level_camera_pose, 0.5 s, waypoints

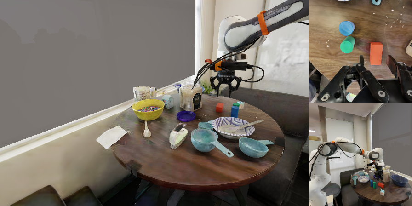R 324 284 720, -1 100 0, -86 0 50, 52. Camera 374, -3 38 93, 100 9 0
R581571430499600500414500550052

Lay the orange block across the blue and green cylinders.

R579571436500600499414500552052
